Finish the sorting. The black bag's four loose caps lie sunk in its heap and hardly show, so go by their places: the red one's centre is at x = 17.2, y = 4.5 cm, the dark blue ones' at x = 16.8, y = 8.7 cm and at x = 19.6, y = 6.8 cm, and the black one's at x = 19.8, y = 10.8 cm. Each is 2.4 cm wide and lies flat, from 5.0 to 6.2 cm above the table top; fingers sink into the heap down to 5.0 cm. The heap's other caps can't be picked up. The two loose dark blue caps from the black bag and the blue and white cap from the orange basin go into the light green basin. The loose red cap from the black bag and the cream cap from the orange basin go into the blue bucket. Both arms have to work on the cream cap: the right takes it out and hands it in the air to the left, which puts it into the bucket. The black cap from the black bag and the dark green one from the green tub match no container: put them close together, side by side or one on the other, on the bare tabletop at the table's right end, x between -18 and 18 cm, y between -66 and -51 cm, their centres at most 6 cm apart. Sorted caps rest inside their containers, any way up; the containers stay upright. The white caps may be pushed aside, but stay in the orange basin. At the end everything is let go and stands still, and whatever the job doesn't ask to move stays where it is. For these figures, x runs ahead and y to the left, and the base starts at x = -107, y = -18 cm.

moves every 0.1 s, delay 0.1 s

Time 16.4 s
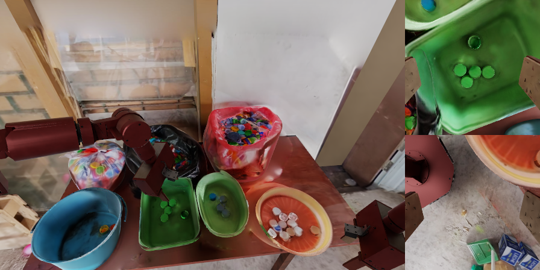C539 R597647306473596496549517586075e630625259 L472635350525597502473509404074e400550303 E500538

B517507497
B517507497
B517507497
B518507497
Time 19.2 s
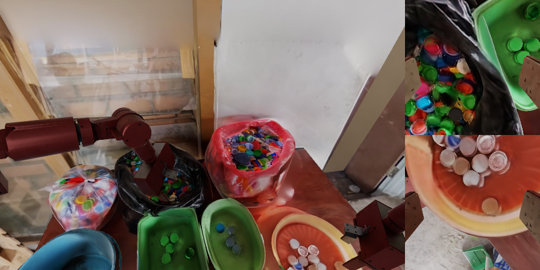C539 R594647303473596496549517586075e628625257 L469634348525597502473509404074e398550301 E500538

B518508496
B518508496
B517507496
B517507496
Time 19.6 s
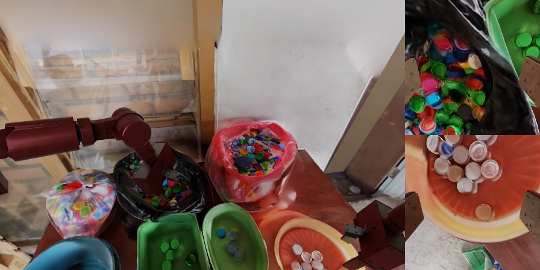C539 R594644302473596496549517585075e627623255 L469632347525597502473509404074e397547300 E500538

B517507497
B517508497
B513506498
B508504498
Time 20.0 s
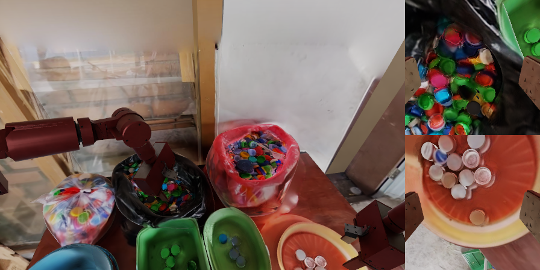C540 R595649301473596496549517586075e629628254 L470637345525597502473509404074e399552298 E500538

hold
hold
hold
hold
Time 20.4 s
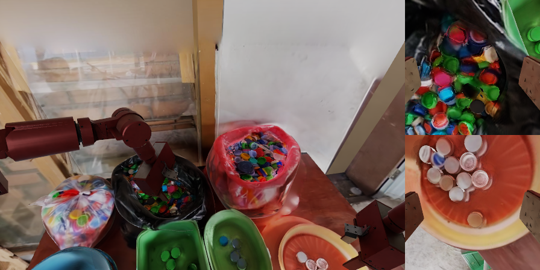C539 R597646302473596497550517585075e630625254 L473634348525597502472509404074e401549302 E500541

hold
E500650
E500650
E500604
E500533
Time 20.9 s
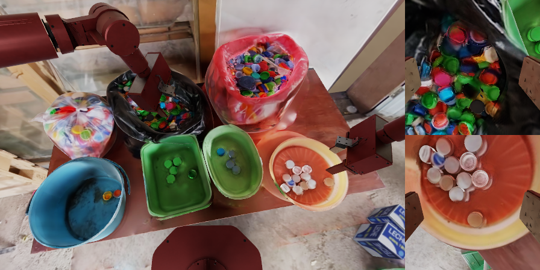C563 R594637296473596496549517585075e628615249 L469624341525597502473509404074e397540294 E500562

hold
hold
hold
R503508496503498500472 L496513502498502501472
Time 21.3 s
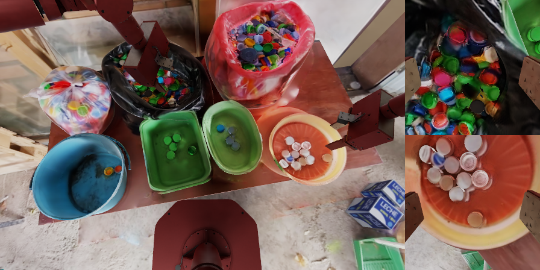C570 R598639301473596496547517587075e633618254 L472626343525597503475509404074e402543295 E500568

R506515492505496500472 L492525504496504502472
R510523486506493499494 L489534504495505503495
R513529483508491498500 L488540503495507503500
R513528482508492498500 L493534501496504502500
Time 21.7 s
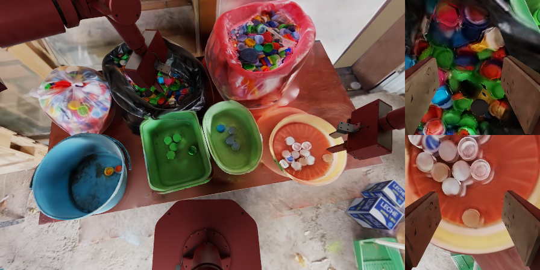C569 R598645297475597502541509591046e633619243 L465636347522598496466503406045e403548298 E500568

R511525483507493499500 L497525499
R506520490504496499500 L499513499
R503517495 L500503499
R501509498
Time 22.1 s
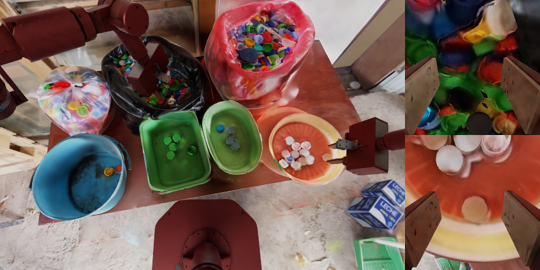C570 R605656292476597508532500595046e643621229 L466646345520598492466500406045e411556295 E500568

R500502499
hold
hold
R502507500500500500488 L500507501500501500494
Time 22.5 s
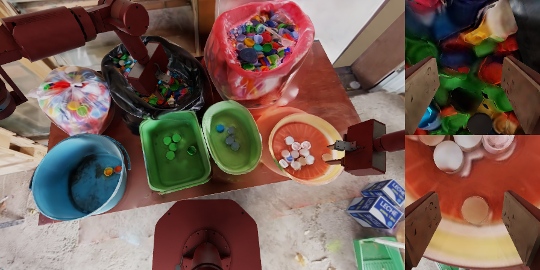C570 R605657292476597508531500595046e643621227 L466646345520598492466500406045e411557295 E500568

R505513500500500500488 L500514501500501500494
R505515500 L501516499
R504515500500499500500 L500515499
R502512499 L500512500
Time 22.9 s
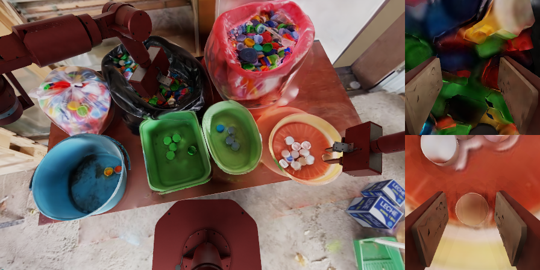C570 R607662293476597508531500595035e644622225 L466651345520598493465500406040e412560295 E500568

R501509499 L500509500
R500505500500500500475 L500505499499500500469
R499502500500500500475 L500502499499500500469
R500501500500500500487 L501501500500500500487
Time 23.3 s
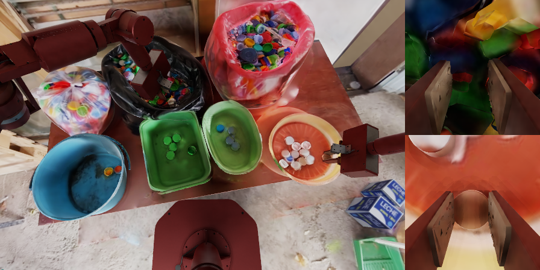C570 R607665293476597508530500595024e644622223 L466654346520598492465500406023e414562294 E500568

R500500500500500500487 L500500500500500500487
R500500500500500500487 L500500499500500500487
hold
hold
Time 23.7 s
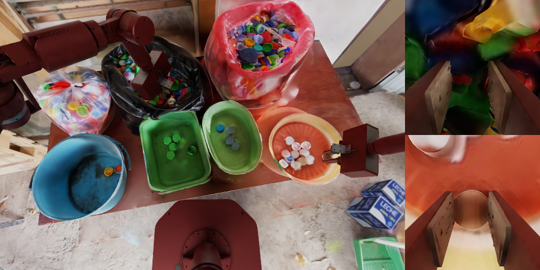C570 R607665293476597508530500595024e644622223 L466654345520598492465500406023e414562294 E500568

hold
hold
R495488501502500503490 L498489497500501500490
R489476502503500506490 L496478495499503500490
R472470505509500516490 L488470482498507499490
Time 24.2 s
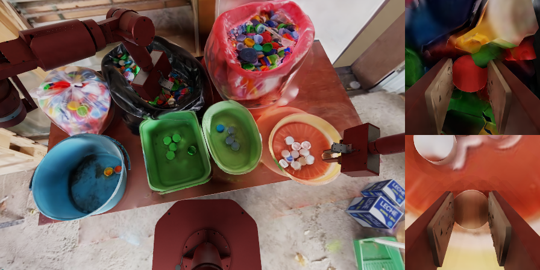C570 R606662293473596510531499595024e643622222 L466652344520598491463499407023e411560294 E500568

R457467508514500525490 L479465470497511498490
R451465508515500529490 L473466462496513497490
R448465508516500530490 L470468458496513497490
R447463506517501529490 L469475454496513498490
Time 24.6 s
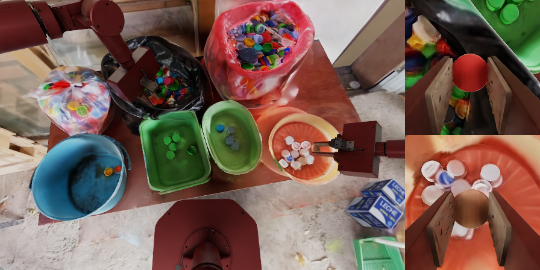C570 R584646296436571528532491594024e635625212 L456636327521596482446496416023e391550293 E500568

R447460506517502530490 L466479455496512498490
R447460505516502530490 L465484454497512497490
R448459504516502529490 L466489452497512497490
R449459503516502528490 L464492452497512496490
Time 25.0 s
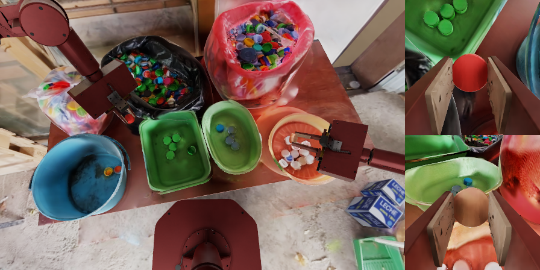C570 R561628298414527543539482590024e615630200 L442629305520594472431494428023e370546285 E500568

R449458502515503528490 L463494452497512496490
R456463501512502524490 L461496453498511496490
R463469501510502520490 L460497454499511495490
R472476501508501515490 L466507457499510495490
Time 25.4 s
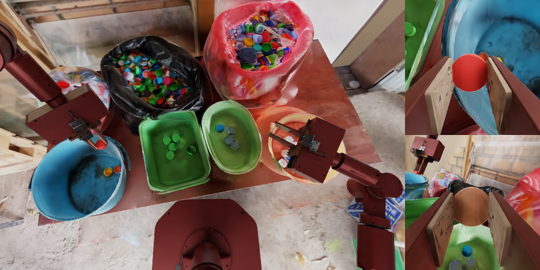C570 R544614298412490546547481586024e595630195 L428627287521592467420497441023e354548275 E500568

R480483500506500511490 L471517462499508496490
R490492500503501505490 L481532466498507497490
R498497500 L491545470497506497490
L498551474496505498490e500536494
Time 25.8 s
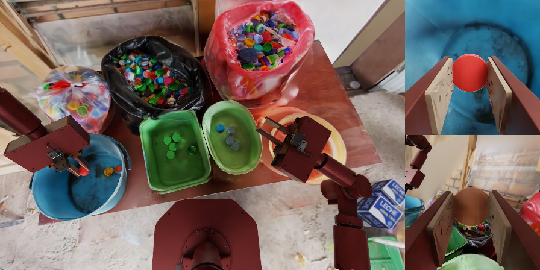C570 R537608298415475546551482584024e585629194 L418637271522590463413501451023e343555263 E500568

L502552480496504499490e507537499
L503545484497503500490
L504537488497502500490
L503526494
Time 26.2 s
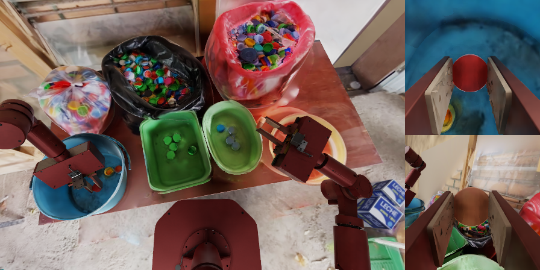C569 R533607298416475548552482583024e580628194 L415658265521588456410500457023e341567265 E500568

Re506501500 L501518496
Re506501500 L500509499500500500514
L500503500500500500512
L500501500500501500505e500507497
